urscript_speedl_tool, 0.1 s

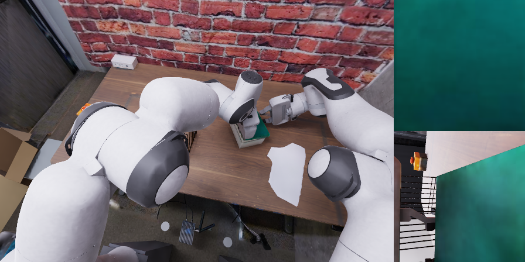R 301 679 473, -90 40 -18, 39 92 10, 78. L 186 689 442, 5 100 2, 25 1 -97, 36. Camera 791, 0 86 51, 100 0 0

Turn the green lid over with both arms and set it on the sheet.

speedl(in_tool([0.003, 0.055, -0.065, 0.00, 0.00, 0.00]), a=5) # right
rq_move(0) # right
speedl(in_tool([0.010, 0.005, 0.014, 0.00, 0.00, 0.00]), a=5) # left
rq_move(135) # left
